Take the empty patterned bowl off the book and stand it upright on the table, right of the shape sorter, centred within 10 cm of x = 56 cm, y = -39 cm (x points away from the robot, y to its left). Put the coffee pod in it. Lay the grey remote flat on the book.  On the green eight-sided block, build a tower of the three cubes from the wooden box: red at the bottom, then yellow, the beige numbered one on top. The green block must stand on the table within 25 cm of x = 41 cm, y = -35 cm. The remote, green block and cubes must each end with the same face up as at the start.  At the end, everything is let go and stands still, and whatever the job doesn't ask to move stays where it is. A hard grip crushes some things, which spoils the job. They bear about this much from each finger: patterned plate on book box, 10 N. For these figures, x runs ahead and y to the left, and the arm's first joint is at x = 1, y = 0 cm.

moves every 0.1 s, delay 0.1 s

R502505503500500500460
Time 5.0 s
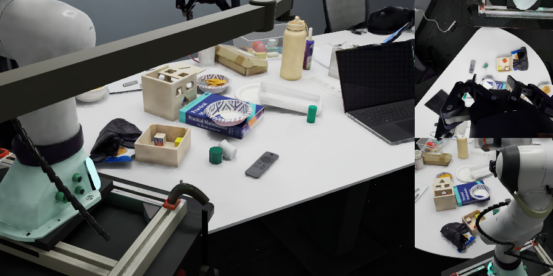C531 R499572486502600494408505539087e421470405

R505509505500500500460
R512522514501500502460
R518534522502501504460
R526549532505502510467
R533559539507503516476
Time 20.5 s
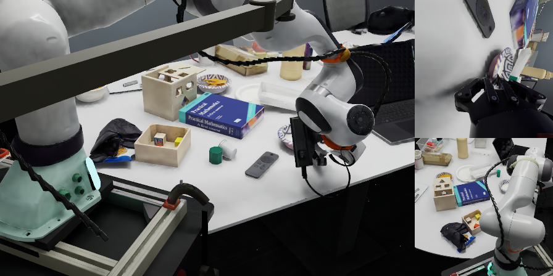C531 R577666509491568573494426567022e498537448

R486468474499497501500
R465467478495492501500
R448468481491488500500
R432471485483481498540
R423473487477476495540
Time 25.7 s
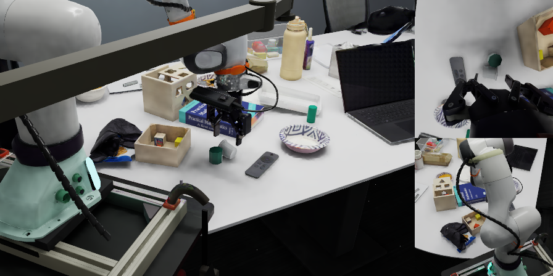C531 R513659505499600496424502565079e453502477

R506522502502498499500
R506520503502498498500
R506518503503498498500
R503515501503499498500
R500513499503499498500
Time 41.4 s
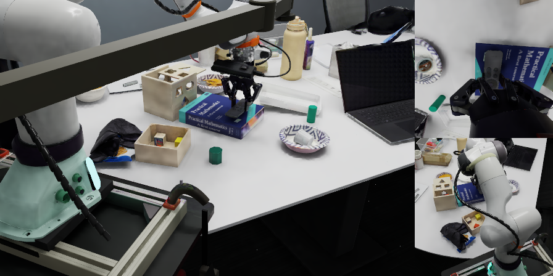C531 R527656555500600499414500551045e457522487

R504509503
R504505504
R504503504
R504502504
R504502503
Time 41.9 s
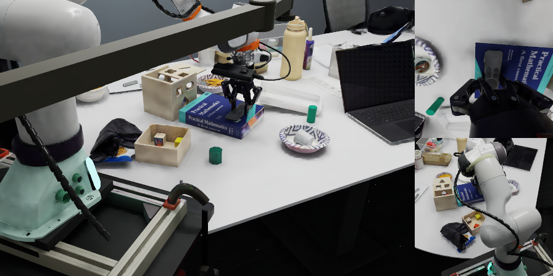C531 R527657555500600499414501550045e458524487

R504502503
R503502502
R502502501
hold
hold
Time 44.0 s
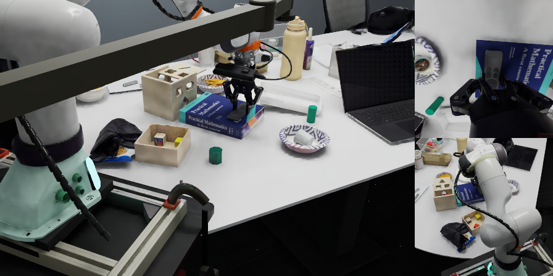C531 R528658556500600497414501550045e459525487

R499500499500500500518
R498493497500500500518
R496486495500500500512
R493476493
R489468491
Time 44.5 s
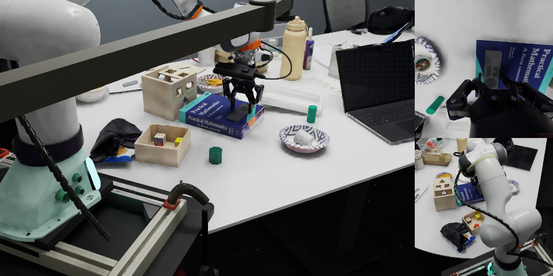C531 R528656556500600498414501551062e458523487

R472469482499498501488
R457472471499497501488
R441480459498487501490
R432485450499477501500
R428489444499466501500
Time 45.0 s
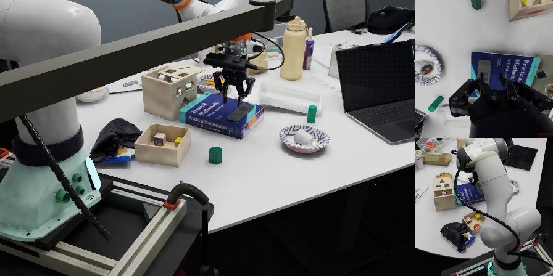C531 R515649549498600495410500543050e453510482

R427491440500460502500
R430492437500457502500
R432492436501456501500
R434493435501458501500
R435494435501459501500
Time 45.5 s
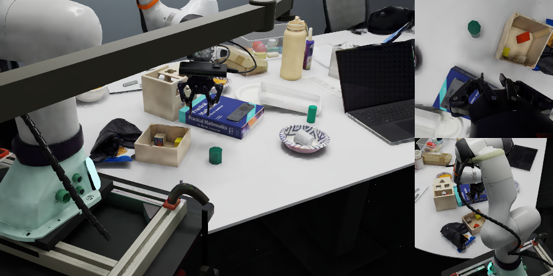C531 R487649529497600491400496494050e445495474

R439496438501470500500
R443497441501480500500
R453498450502489499500
R462499458502493499500
R477500472503496499500
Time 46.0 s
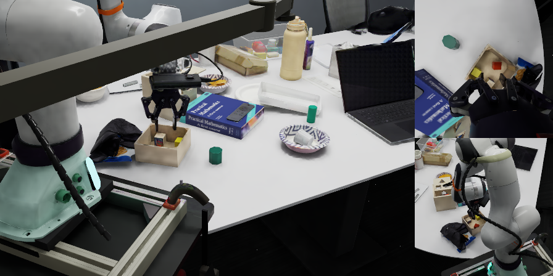C531 R464651508497599487405493469050e440487467

R488501483503498498500
R498500494504499498500
R503498500504500498500
R505497504503500498500
R506497505503500499500
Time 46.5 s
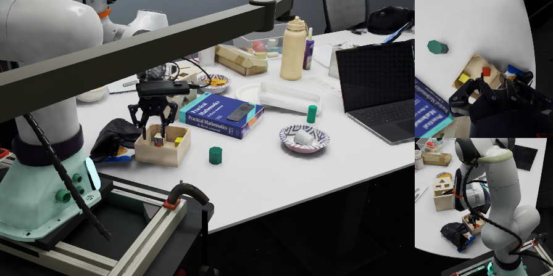C531 R460652502498599487406493467050e438486466

R506497506503500499500
R506497506503500499500
R506497504
R505497502
R504498500
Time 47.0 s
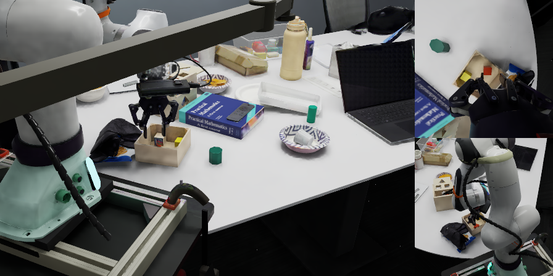C531 R461651504499599490406495467050e438486466

R503499499
R502500498
R501500498
hold
hold
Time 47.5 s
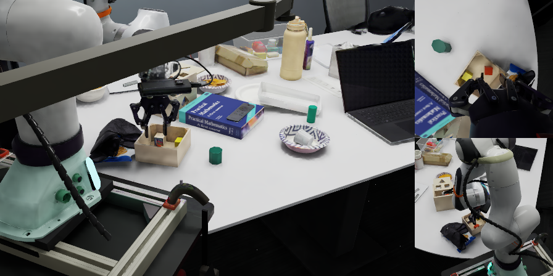C531 R461651503498599490406495467050e439486466

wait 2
R501503503499500500500
R501506505498500500500
R501511505497500501500
R501516506497499501500
R501521506496499501500
R501524505497499501500
R500527505497500501500
R500528505
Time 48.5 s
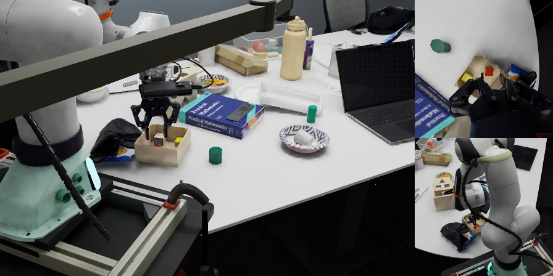C531 R462654503498599488406494467050e439488468

R500528506
R500528507
R500527507
R500526507
R499525506
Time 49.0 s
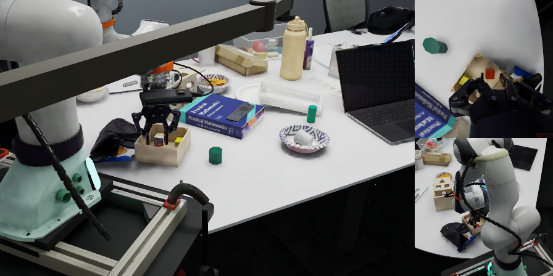C531 R462659503498599487406494467050e441492472

R498523505
R498519505
R499516505
R499513506
R499512506
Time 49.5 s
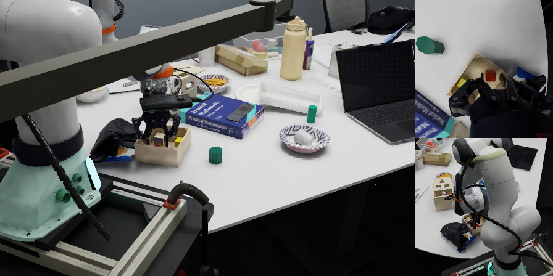C531 R462662503498599487406494467050e442494474

R499511506500500501460
R499511506500500501460
R499511505499500501460
R500509503499500500462
R500505502499500500472
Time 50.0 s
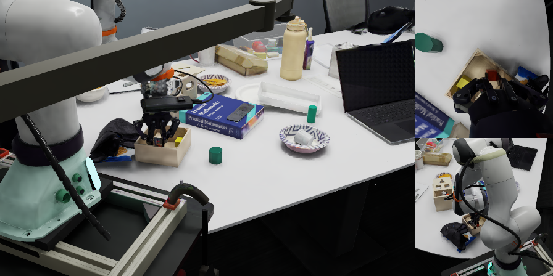C531 R462664504498599487406494467028e443495475

R499503501499500500472
R499503501499500500472
R499503500
R499503500
R499503500
R499503500
R501498500
R503493500
R509483502
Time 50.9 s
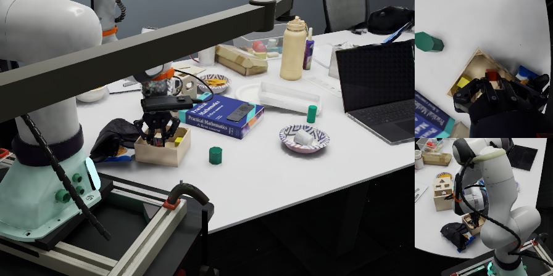C531 R462664505498599488406494467028e443495475

R514473504
R514457504
R512444503
R509436503499498500490
R506434503499496500490
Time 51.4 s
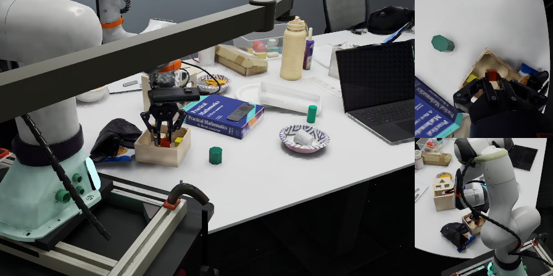C531 R468655508498599488406494468028e442491470

R514445499499492500490
R524458496499488500490
R542473487498480500490
R558485481498474500490
R567494476498470500490
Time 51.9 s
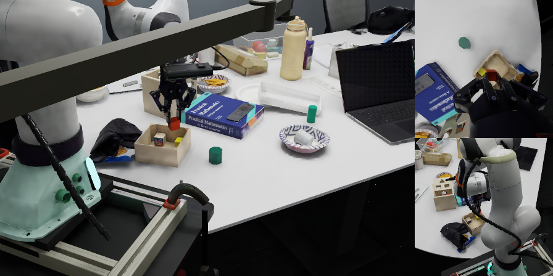C531 R478643510500599489412495452028e442484461

R570499473498469500490
R562505474497473500490
R554509477497477500490
R539513484498484499490
R528517490498489499490
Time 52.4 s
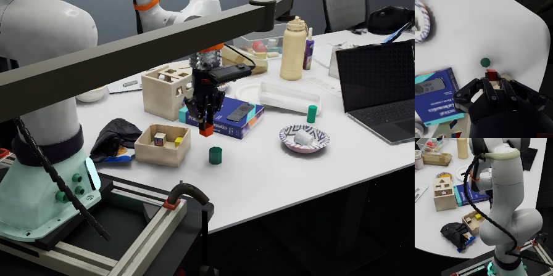C531 R501644500503599488431493428028e451486460

R515518496499493499490
R508518499499496499490
R504516501500497499490
R503514502
R503511501
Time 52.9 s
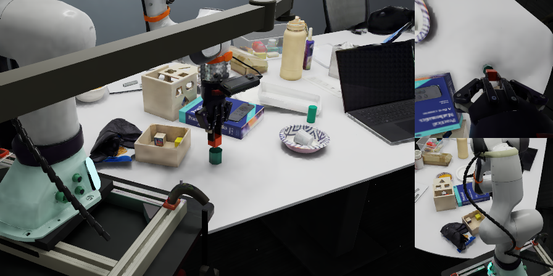C531 R504652499503599487434492425028e456491463

R503508501
R503504501
R503500501
R503498501
R502497500
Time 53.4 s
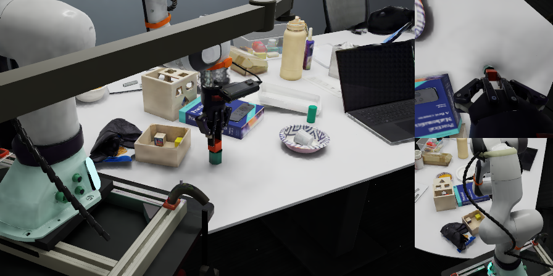C531 R504655499503599487434492425028e458493465

R502496500
R502496500
R501496500
R501497499
R500497499
R499497499
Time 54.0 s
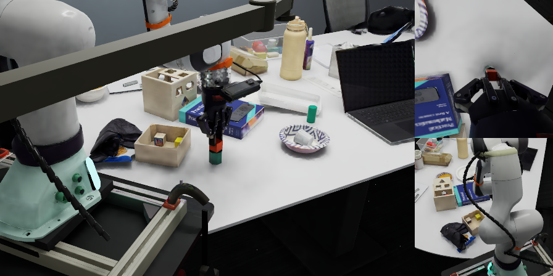C531 R505654499504599488436493424028e458493465

R498497500
R498497500
R498497500
R498497499
R498498499
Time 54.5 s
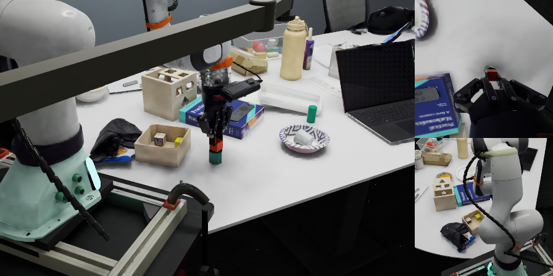C531 R505654500504599488436494424028e458493465

R498498498
R498499497
R498500497
R498500498
hold
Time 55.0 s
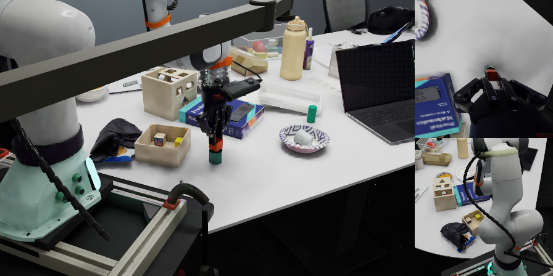C531 R504654499504599488435493424028e458493465

hold
hold
hold
R500500500500500500530
R500501500500500500530
R499494499500500500530
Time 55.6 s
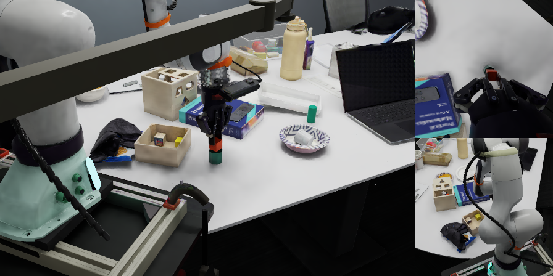C531 R504654499504599488435493424036e457492464

R498487498500500500521
R498472499500499500512
R498458499
R496449507504491497489
R494444514508483495489
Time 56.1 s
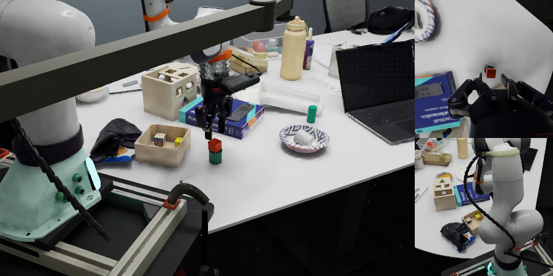C531 R505646501506599490437496423055e454488460

R481454523513474493492
R470465532518467492500
R459488531521468492500
R454506525522470493500
R453524513521480494500
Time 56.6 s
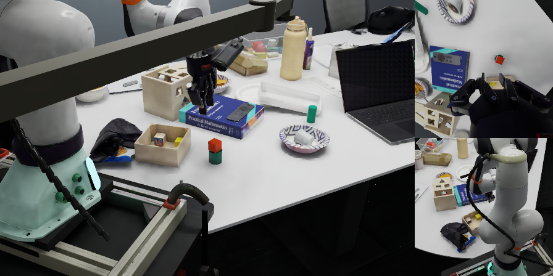C531 R494633513515598515466519408046e449481453

R454535506520488495500
R460542502513494497500
R464546500507496498500
R477539501503498498500
R487531503501499497500
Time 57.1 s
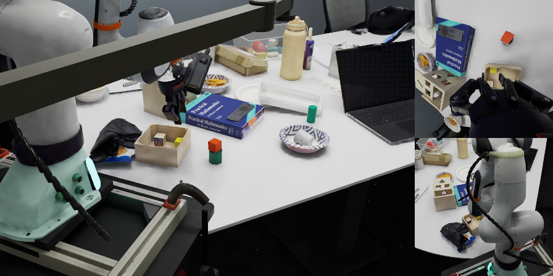C531 R476644513515593534475536410046e453487460

R498520502500499497500
R505513503500499497500
R510509503500499496500
R512507504500500496500
R511507503499500497500
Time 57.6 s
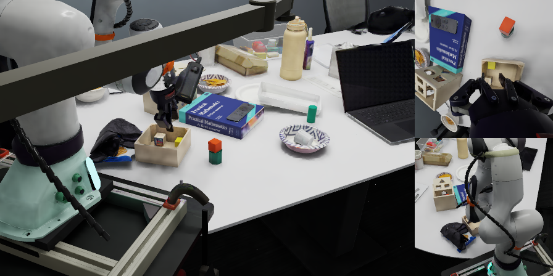C531 R473647513514593534475537410046e454492466

R511508503499499497500
R509508503499499497500
R506507502
R503505501
R501502501
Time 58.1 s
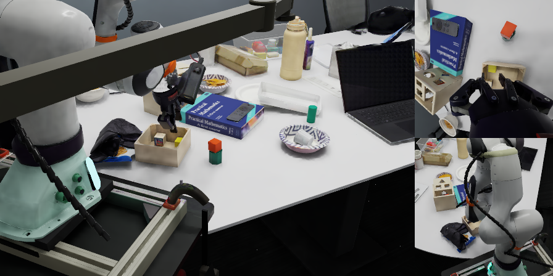C531 R476649514517593533477537410046e454493467

hold
R501498500
R500497499
R499498499
R499498499
R499498499
R499498499
R499498499
R499498499
R499498499
R499498499
R499498499
R499498499
R499498499
R499498499
R499498499
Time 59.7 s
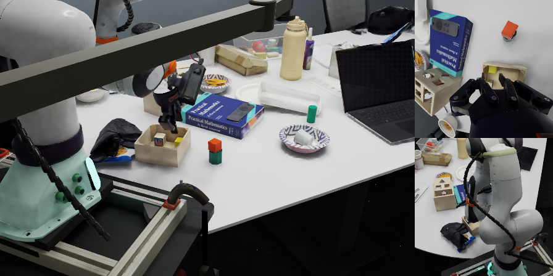C531 R476649514517593534477537410046e454494468

hold
hold
hold
hold
hold
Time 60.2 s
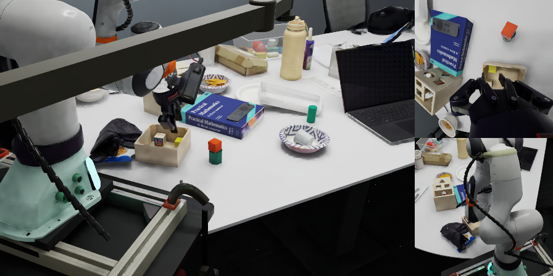C531 R476648514517593534477537410046e454494468

R500504501
R501507502
R501507502
R501510502
R501513502
R501515502
R501518503
R502519504
R503519506
R504519507
R504520507
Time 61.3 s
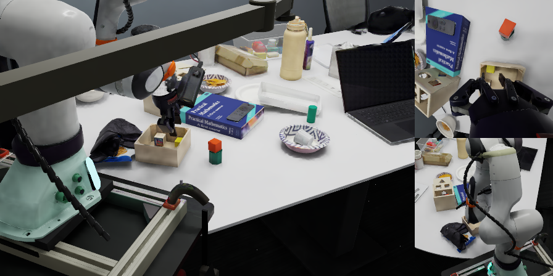C531 R475651513516593532477536410046e455495469

R504519507
R504520508
R505520508
R505519508
R505519508
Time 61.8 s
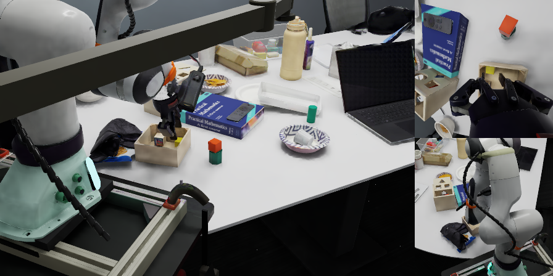C531 R475655514516593532476536410046e456498472

R504520508
R504519508
R504520508
R504520508
R504519507
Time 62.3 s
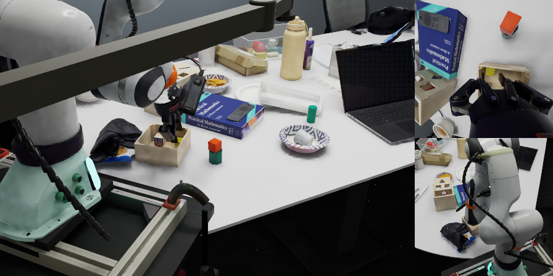C531 R476658514516593532476535409046e457501474

R503519507
R503520506
R503518506
R504518504501499499500
R504518503499500499500
